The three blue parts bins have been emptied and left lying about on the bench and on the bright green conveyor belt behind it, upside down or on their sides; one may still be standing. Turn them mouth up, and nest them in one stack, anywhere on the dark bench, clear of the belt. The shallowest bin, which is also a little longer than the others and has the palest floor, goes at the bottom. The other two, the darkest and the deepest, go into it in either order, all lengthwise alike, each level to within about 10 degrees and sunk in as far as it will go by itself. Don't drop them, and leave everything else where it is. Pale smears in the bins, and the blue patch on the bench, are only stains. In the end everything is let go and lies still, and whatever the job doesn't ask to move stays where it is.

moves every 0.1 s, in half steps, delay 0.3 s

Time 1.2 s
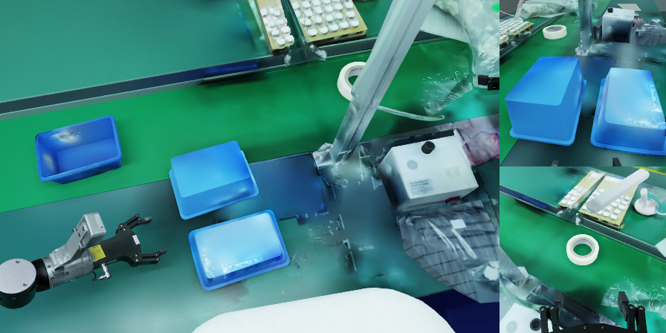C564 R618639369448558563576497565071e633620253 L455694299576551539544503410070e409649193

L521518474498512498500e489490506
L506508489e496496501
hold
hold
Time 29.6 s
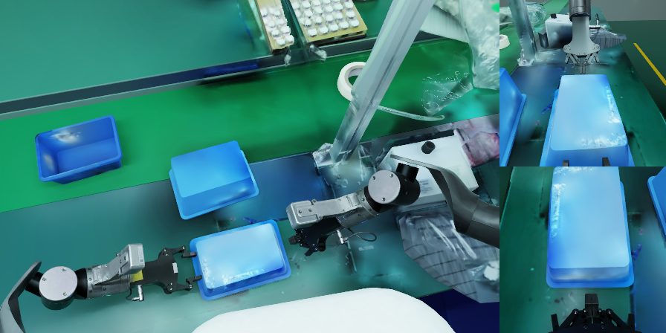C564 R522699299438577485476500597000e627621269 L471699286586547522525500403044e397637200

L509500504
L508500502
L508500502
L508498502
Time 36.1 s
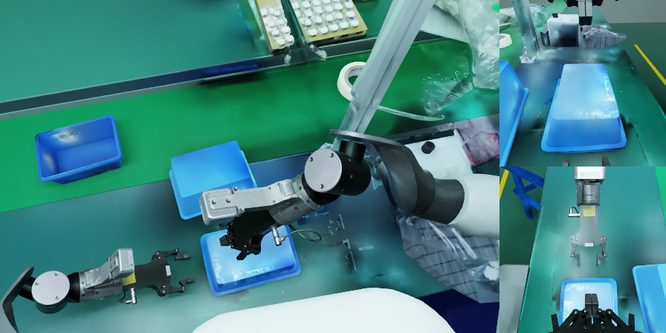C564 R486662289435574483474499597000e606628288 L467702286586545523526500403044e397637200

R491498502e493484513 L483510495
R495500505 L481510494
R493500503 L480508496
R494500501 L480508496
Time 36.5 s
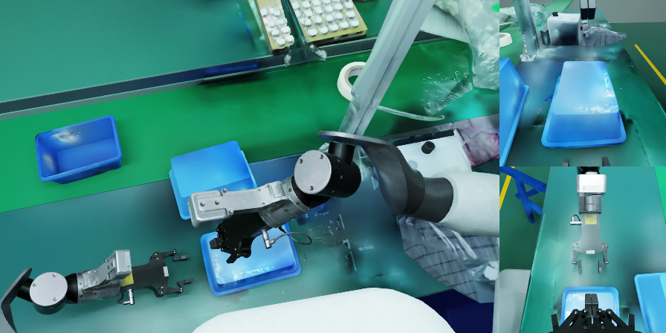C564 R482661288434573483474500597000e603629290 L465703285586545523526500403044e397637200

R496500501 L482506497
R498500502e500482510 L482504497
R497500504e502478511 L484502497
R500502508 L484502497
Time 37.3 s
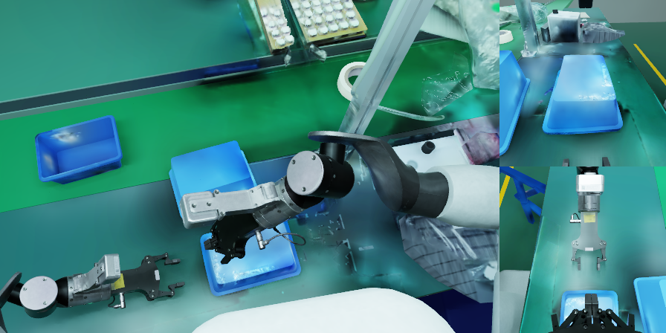C564 R480661287434573483474500597000e601626293 L460705284586545523526500403044e396636199

R499500504e502478509 L486502497
R500502508 L484500497
R499502504 L484502497
R498500502 L484502497
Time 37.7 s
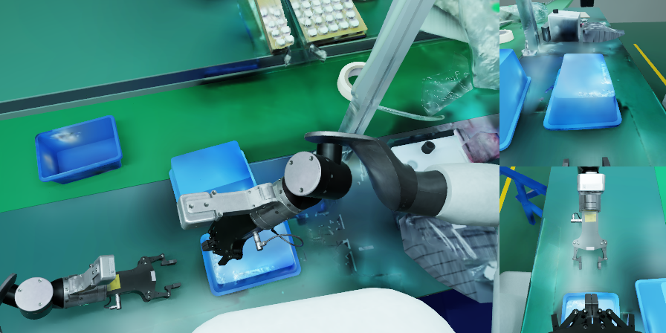C564 R479660287434573482474500597000e601625294 L458705283586545523526500403044e396635199

R498500502 L486502497
Re501484506 L488500498
R501502504e503484507 L492500498
R502502509 L494500499
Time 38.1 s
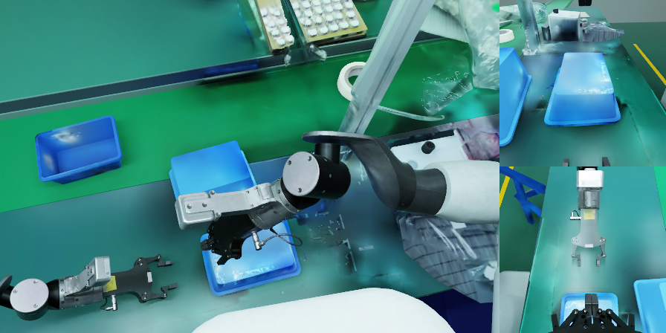C564 R479660287434573483474500597000e600624294 L457705283586545523526500403044e396635199

R503502507 L496500499
R501502504 L496500499
R502502502
hold
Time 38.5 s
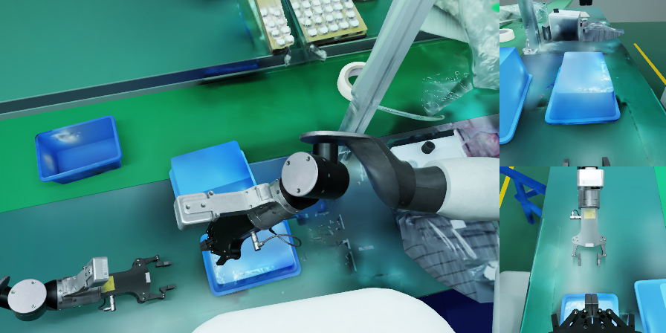C564 R478660287434573483474500597000e601622295 L456705283586545523526500403044e396634199

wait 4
R509506508e509496498
R530528526498502498500e529486487
R564554547497504495500e554474474
R598576560498506491500e573466459
R629586562498506489500e582458447
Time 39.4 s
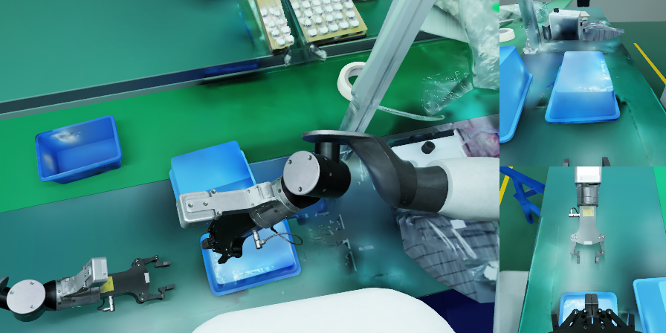C564 R480662288434573483474500597000e603621294 L455705282586545523526500403044e395634198

R647586551496504487500e579456440
R650576537496502487500e569460440
R626558520496502489500e553466447
R584536508497502493500e531478465
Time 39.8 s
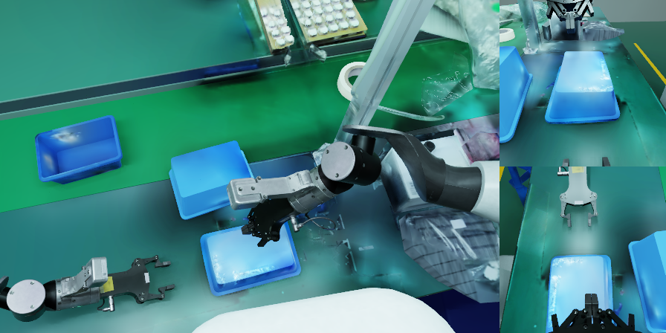C564 R504678300439577483476503597000e617614285 L455705282586545523526500403044e395634198

R535514501e513492484
R508502500
hold
hold
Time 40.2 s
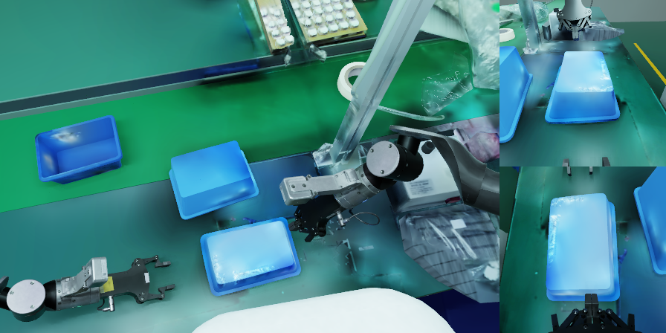C564 R522686303442579482477506597000e625609277 L455705282586545523526500403044e395634198

hold
R507526495504500501500e503504496
R519572485509500504500e507510487
R525586474507498503500e507512483
R518550479e504508491
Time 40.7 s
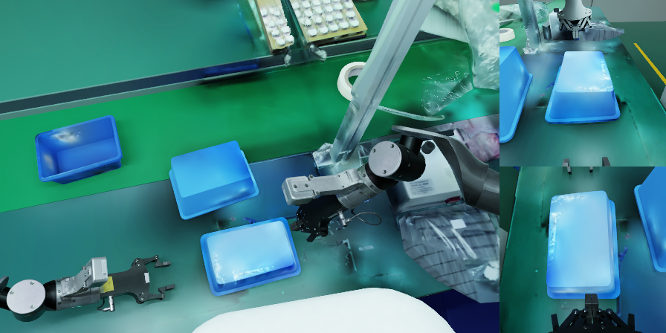C564 R522687303442579483477505597000e626609276 L455705282586545523526500403044e395634198

R505514493
hold
hold
hold
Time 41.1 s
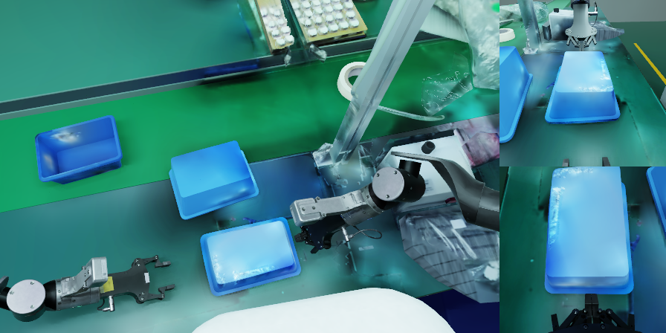C564 R525698300441579486476500597000e627610274 L455705282586545523526500403044e396636199

L541498510498502500500e514524503
L610488531498506498500e543566510
L633474540503506494500e554576515
L578472527505502493500e531542508
L520488510
hold
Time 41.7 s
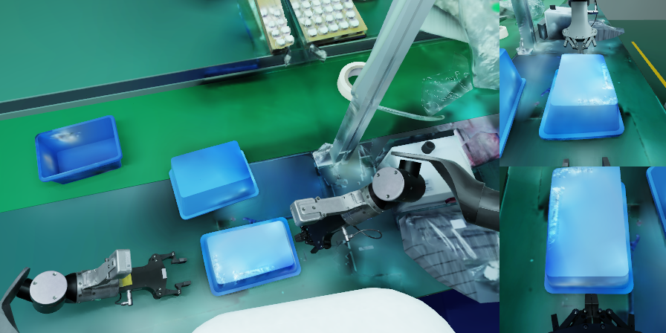C564 R525698300441579486476500597000e627610274 L468705285586546521524499403044e399640199

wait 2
R496500499 L504500501
R494500499 L508500502
R493502497 L510502502
R493502497 L512502502
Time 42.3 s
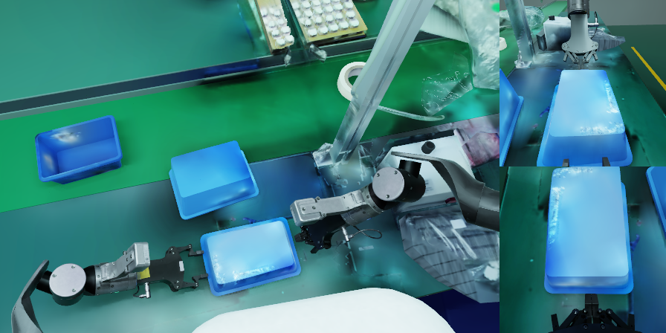C564 R525698300440579486476500597000e627610275 L474702288587544521524500403044e403645200

R491502494 L509502504
R493502495 L509500504
R491500494 L506500501
R491500496
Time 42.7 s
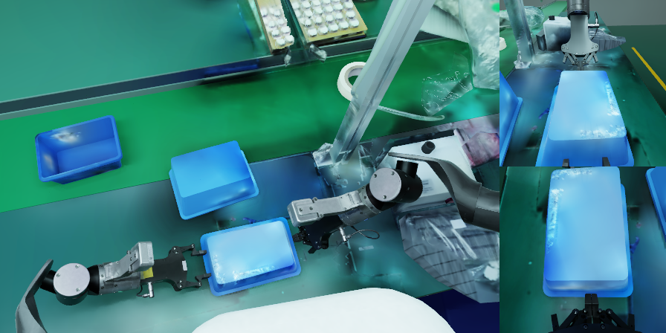C564 R524699300441579486476499597000e626611275 L476702288587544521524500403044e404646200

R489500496
R491500496
R491498494 Le493494507
R491498494 Le493494507
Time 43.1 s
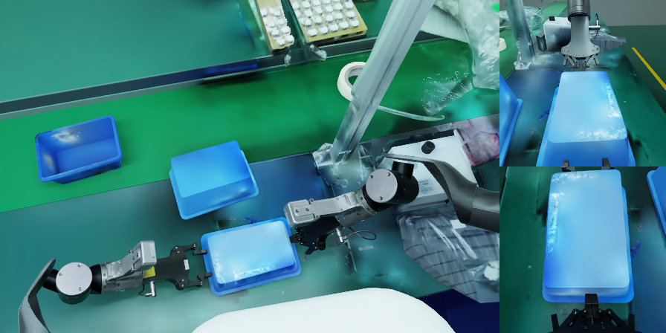C564 R522699300441579486476500597000e625611276 L476702288587544521524500403044e404646201

R487498493
R500500500 L500500500
R500500500500500500500
hold
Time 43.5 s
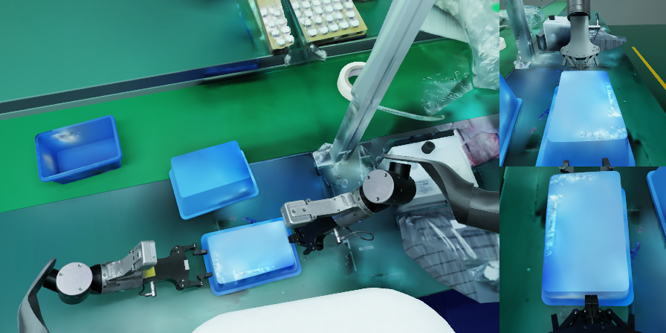C564 R522699300441580486477500597000e625612277 L476703289587544521524500403044e403645201

hold
hold
hold
R491498494 L498502502
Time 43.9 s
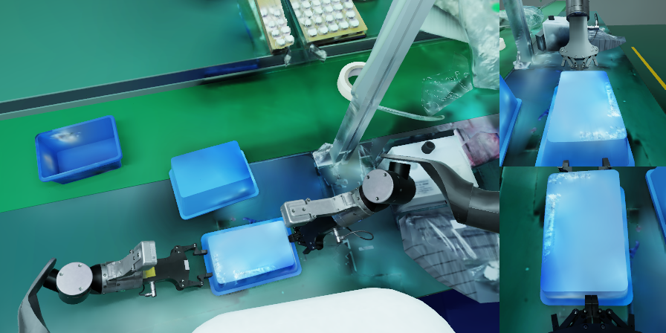C564 R522700300441580487477500597000e625612277 L476703288587544521524500403044e403645201

R482496490500498502500 L498504502
R480484490
R482472490 L500500498
R482468490
R480466490 L503500496
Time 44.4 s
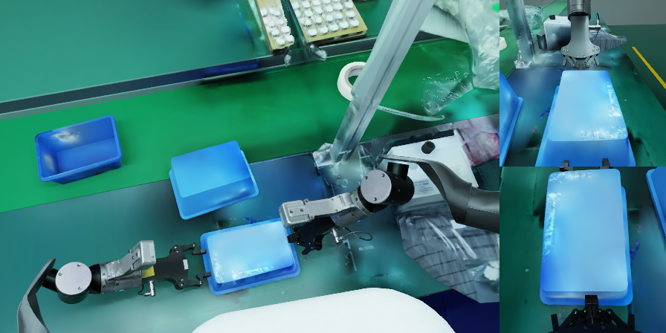C564 R521700300442580487477500597000e625612277 L476703289587544521524500403044e403645201

R478466490 L503500496
R476462489500498502500 L501500496
R476464489 L503500496
R476464489 L503498494
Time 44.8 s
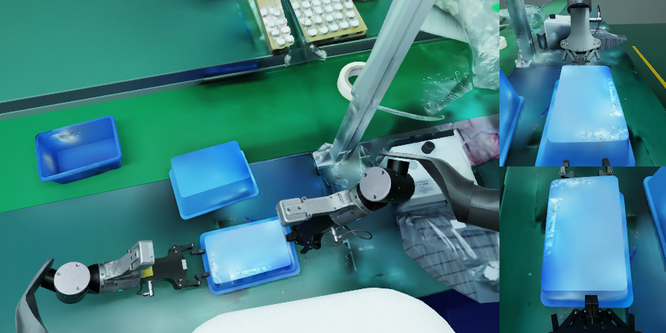C564 R520695300442581487478500597000e625611277 L475703289587544522524500403044e403645201

R474466487 L503498494
R474466487500496502500 L503498494
R476466487 L503498494
R478472488 L503498494
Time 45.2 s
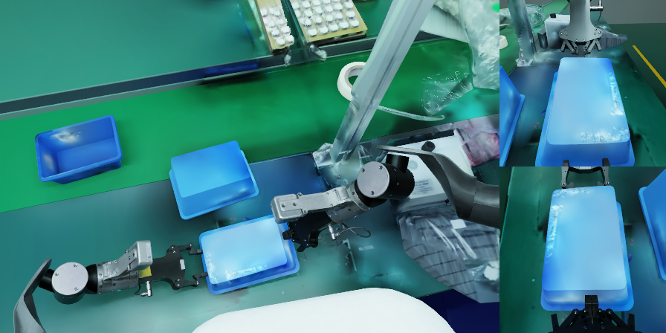C564 R517689299443581488478499598000e624610278 L474703289587545522524500403044e402645201

R478474488 L503496494
R478474488498498500500 L503496494
R476472487 L503496496
R476472489 L503496496
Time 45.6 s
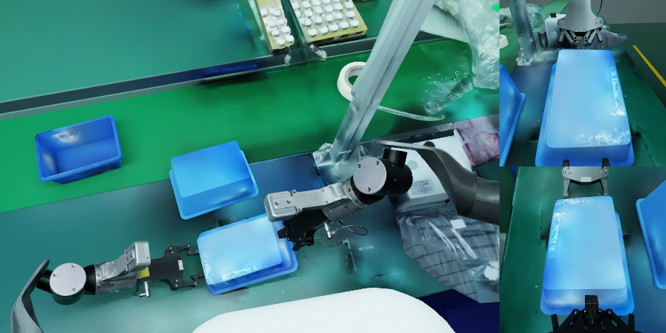C564 R514684298443581487478499597000e623609279 L473703288587545522524500403044e402644201

R480478490 L503496496
R480480490 L503494496e493492503
R478478490500498500500 L503494496e491490502
R476476489 L501494496
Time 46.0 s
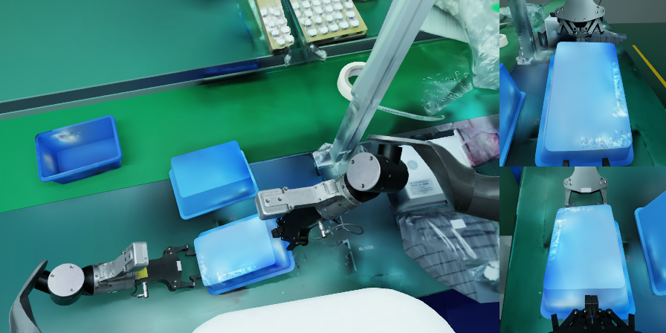C564 R510679297443581487477500597000e622609282 L472704288587545522524500403044e402644201

R475476491 L500494498
R483482493 L502494498
R481484492 L502494498
R479482494500500498500 L500494500
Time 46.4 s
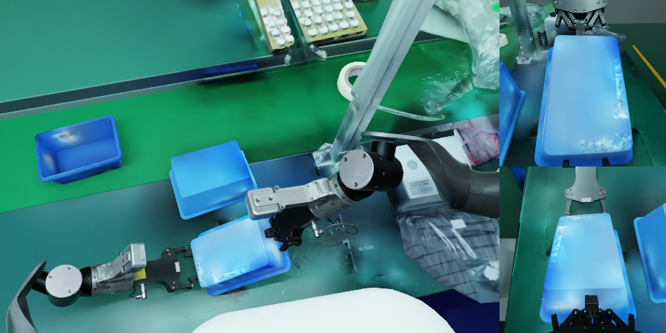C564 R506675296444582487477500597000e620609284 L471703287587545521524500403044e401642201

R475480493 L498494500
R475480491 L498494500
R483484495 L500494500
R483486495 L500494500
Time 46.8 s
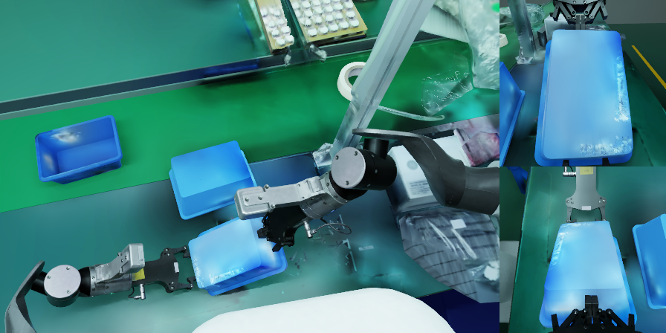C564 R503672295444582487477500597000e617609286 L471703287587545521524500403044e400642201

R478484496 L496498499
R474482495 L496498499
R474482495 L496500499
R482488497 L496500499
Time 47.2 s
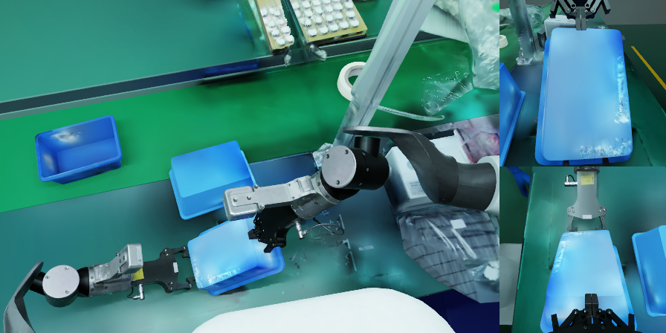C564 R499669294444582487477500597000e614610289 L470703287587544521524500403044e400642201

R480488496500500502500 L494502499
R476488495 L494502499
R474488497e480488517 L494504499
R476488497e480484517 L492504498
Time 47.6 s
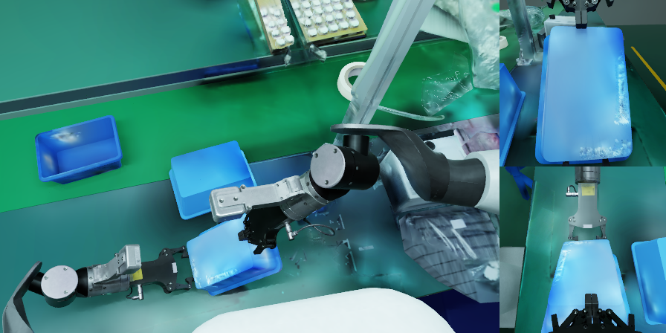C564 R494665292444582486476500597000e610610293 L470703287588544521523500403044e400642201

R478488500 L490506498
R476490497 L488506498
R474490497500500502500 L488506498e491488502
R474490497 L488504498e491488502
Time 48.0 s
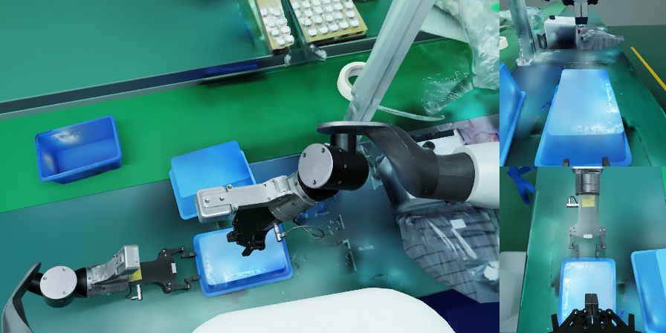C564 R489663291444581486476500597000e606609296 L469703287588543521523500403044e400641201

R474494495e477486516 L490506498
R473494495e477482516 L492506500
R474494499 L492508498
R482496499 L494506499
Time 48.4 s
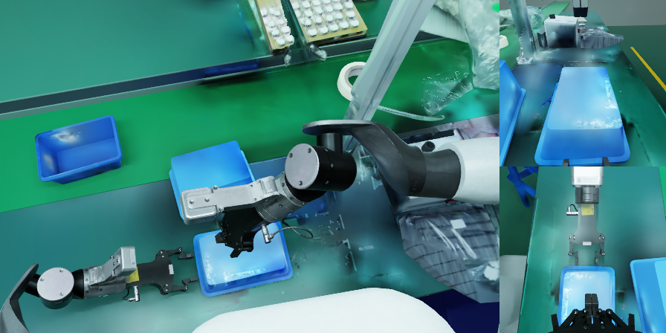C564 R484661290443581485476500597000e601609298 L468704286588543521523500403044e399640201

R482498499 L494504499
R480498498500502502500e484484509 L492504498
R478498496e484480511 L492504498
R485500501 L492502498
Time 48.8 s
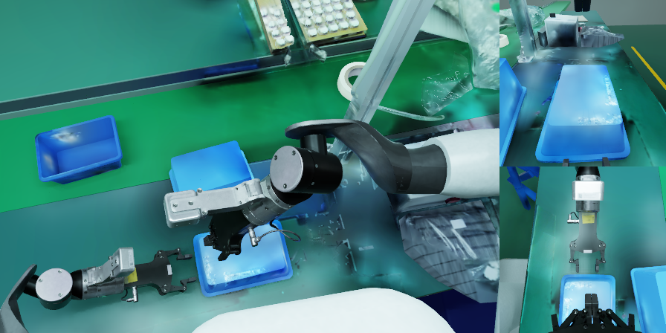C564 R479660289443581486476500597000e596608301 L467704286588544521524500403044e399640201

R487500502 L486502497
R490500500 L482502497
R492500500e491482506 L480504496
R492500500e491476506 L482504497
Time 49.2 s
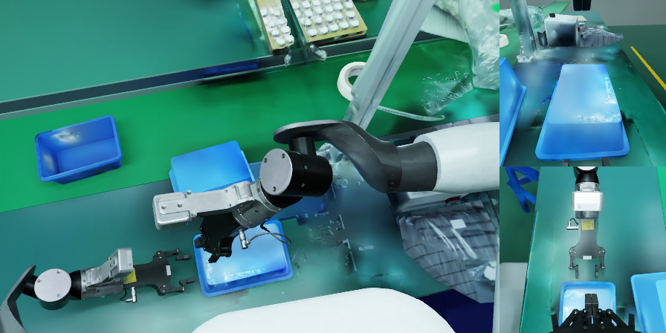C564 R476660288442580486476500597000e593605303 L466704286588543521523500403044e399640201

R493500505 L482504497e489486502
R493500503 L484502497e489486504
R494500501 L484504499
R496502501 L488502500
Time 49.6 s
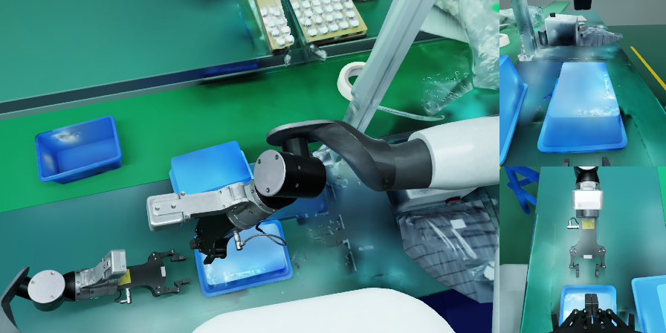C564 R474660287442580486476500597000e591604304 L463704285588543521523500403044e398639201

R496502501e495482503 L488502498
R496502501e495478503 L486502497
R497500506 L484502497
R497500504 L486502497
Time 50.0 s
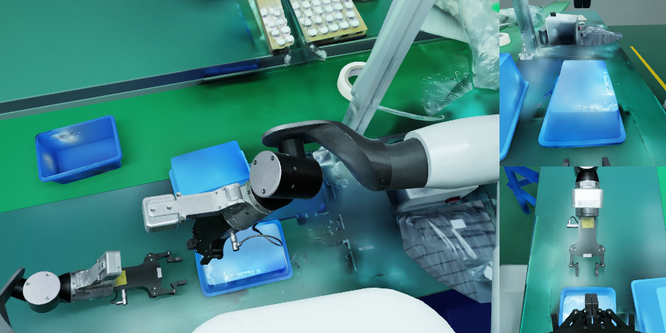C564 R473660287442580486476500597000e590603304 L462705285588543521523500403044e397637201

R497500504 L486502497
R495500503 L486502497
R496500501 L484502497
Re496484501 L486504497e491486504
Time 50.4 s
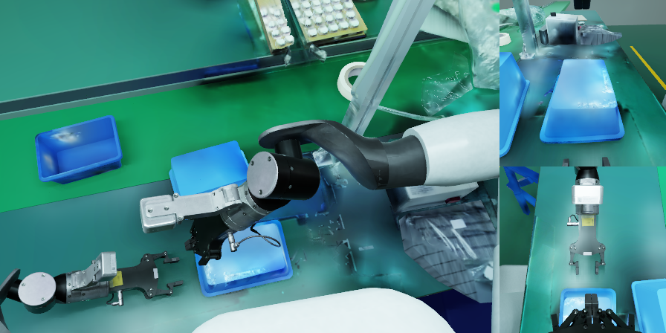C564 R472660287442580486476500597000e589601305 L460704284588543521523500403044e397637201

Re498484502 L490504498e491488504
R499500506 L494502501
L496500501
hold
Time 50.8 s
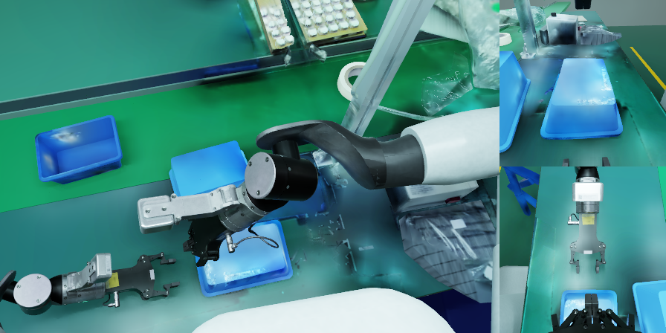C564 R471660287442580486476500597000e588600305 L458705284588543521523500403044e396636201

hold
hold
hold
hold
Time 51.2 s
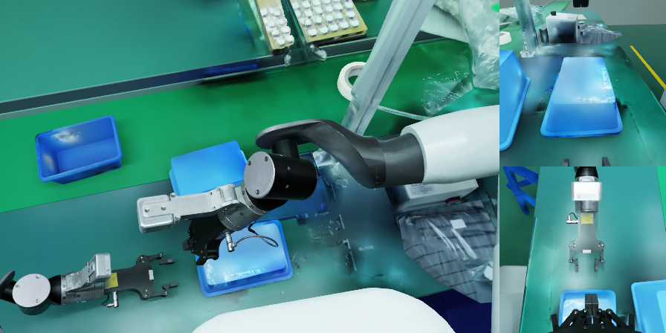C564 R471660287442580486477500597000e588599305 L457705284587544521524500403044e395635202

hold
R498500498e502502498
R495498495497498504500e502508498
R486496487497498507500e502518498
R479496484494500511500e502530498
R472492476493498515500e501540496
R469490472490498518500e501550494
R464484466488498522500e502558490
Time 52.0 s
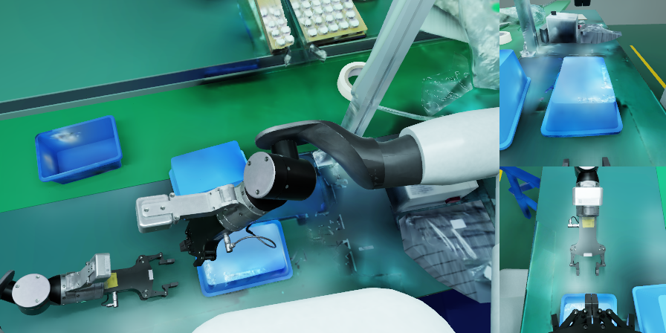C564 R469659285439577484476501597000e588603305 L457705284587544521524500403044e395635202

R462482466487500524500e503566486
R461476468484502528500e502572480
R461472472484504530500e505578474
R463470479482506529500e504582468
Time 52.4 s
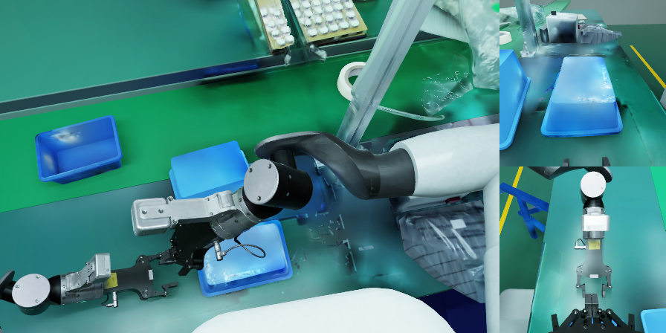C564 R462657281429568480475503597000e588611303 L457705284587544521524500403044e395635202

R466466485482510531500e506584458
R472464497481514533500e510586449
R478466506481516533500e512586439
R486468518481520533500e513584431
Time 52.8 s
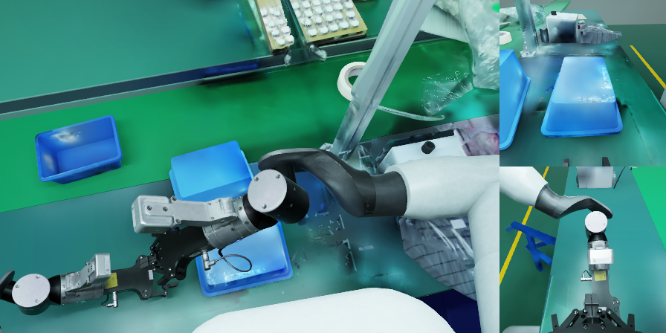C564 R454650277416549477477508597000e589626298 L457705284587544521524500403044e395635202

R497474528480524531500e515582421
R508482540480528529500e517576412
R519492550483530527500e519570402
R531506559483534523500e521562394
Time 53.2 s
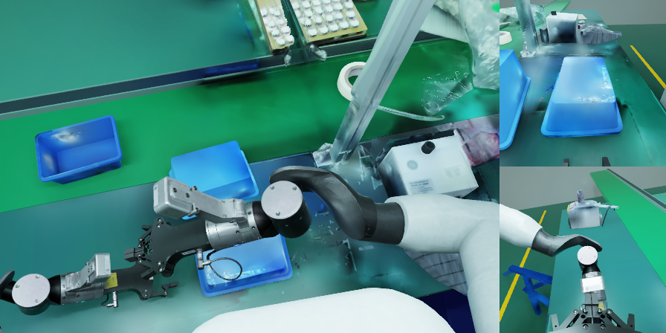C564 R450643280405525484487515598000e591643286 L457705284587544521524500403044e395635202

R543520561484536519500e522550388
R557534564485538515500e525540383
R569548562488540512500e526528379
R581560556489540506500e526516377
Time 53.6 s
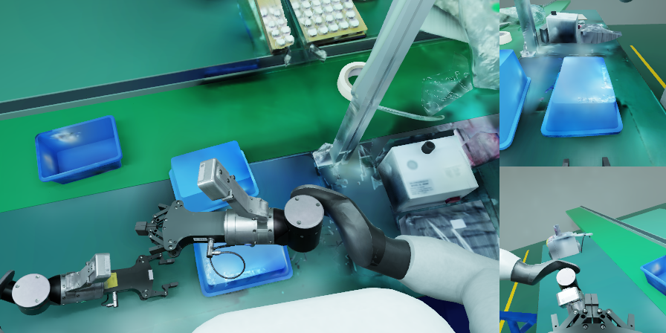C564 R455641291400506504506524597000e595656267 L457705284587544521524500403044e395635202

R592572548487540502500e524504374
R602580540491540496500e526492377
R609588527492538490500e526480379
R613590514494534489500e522468384
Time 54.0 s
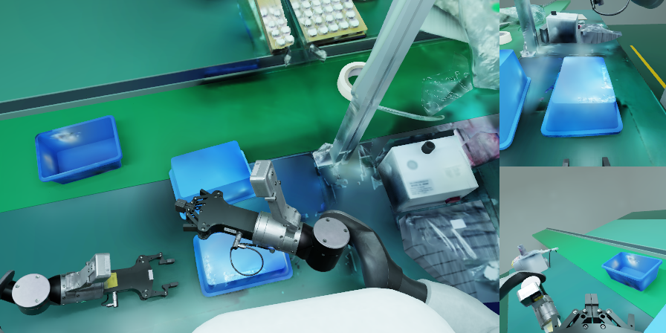C564 R469650304405500532530532590000e600660243 L457705284587544521524500403044e395635202

R618590502495532485500e521458390
R618590488494528480500e522450396
R616582478496526479500e521444404
R614576467496522477500e517438412
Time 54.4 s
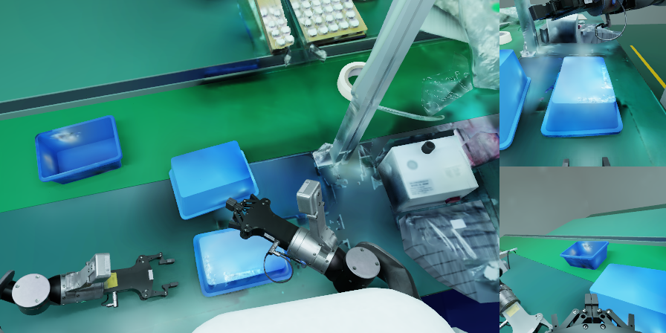C564 R491667310417507555554531578000e605656220 L457705284587544521524500403044e395635202

R610570460497518475500e515434421
R604560455497514475500e513432431
R595552451497510475500e511434441
R587544452499508475500e510436449
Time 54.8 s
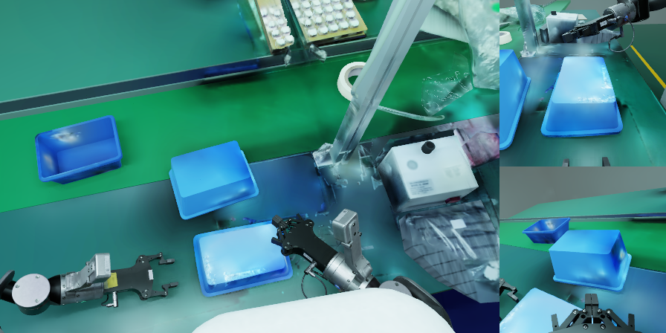C564 R514682306429519568571523567000e608645202 L457705284587544521524500403044e395635202

R579536452498506477500e508438457
R570530454496504481500e507444465
R559524458497502483500e505450473
R548518464499500485500e502458478
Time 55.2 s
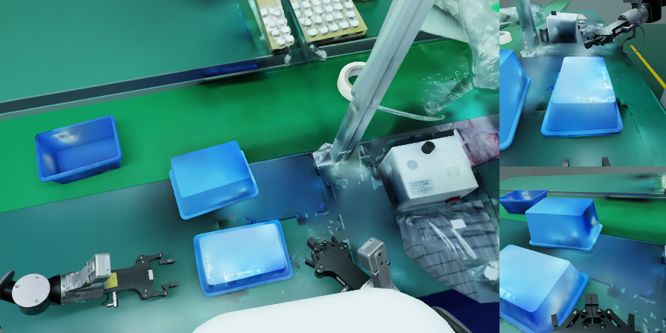C564 R533692297438531572578510562000e611633191 L457705284587544521524500403044e395635202

R538514471498500487500e501466484
R527510479498500489500e502474488
R515504487e501484494
R507500495e500492498
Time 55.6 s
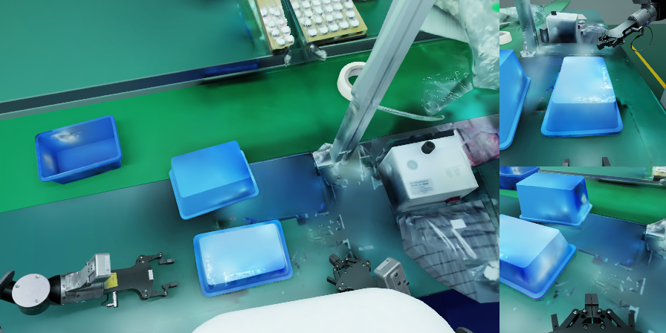C564 R544697289444540573579501561000e611623185 L457705284587544521524500403044e395635202

hold
hold
hold
hold
